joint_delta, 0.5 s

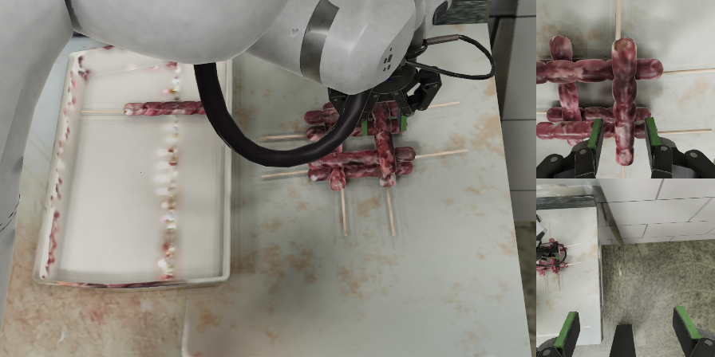R joints -3 -63 -8 -160 -3 126 -5, 350 -315 551, 48 1 -88, 0 -100 -1, 91. L joints -29 41 0 -117 0 159 -33, 508 -26 86, 1 -2 -100, 11 -99 2, 45. Camera -8 5 856, 48 14 -86, 6 -99 -12

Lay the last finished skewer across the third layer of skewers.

R500500500500500500500501 L551441531451441464449499
